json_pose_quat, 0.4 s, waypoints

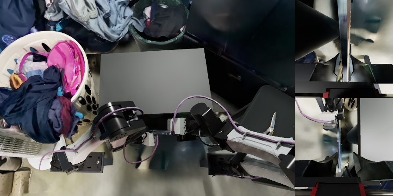R 151 -109 538, 17 66 -73, 98 -1 22, 53. L 150 87 372, 27 -44 -86, -95 3 -32, 32. Camera 4 -8 1355, 32 5 -95, 2 -100 -5
{"right": {"position": [0.151, -0.109, 0.538], "rotation": [0.174, -0.632, -0.682, -0.324], "gripper": 0.053}, "left": {"position": [0.150, 0.087, 0.372], "rotation": [0.048, 0.645, -0.716, 0.264], "gripper": 0.032}}

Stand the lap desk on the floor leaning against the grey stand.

{"right": {"position": [0.135, -0.141, 0.593], "rotation": [0.180, -0.644, -0.689, -0.280], "gripper": 0.070}, "left": {"position": [0.178, 0.094, 0.379], "rotation": [-0.080, 0.651, -0.700, 0.283], "gripper": 0.043}}
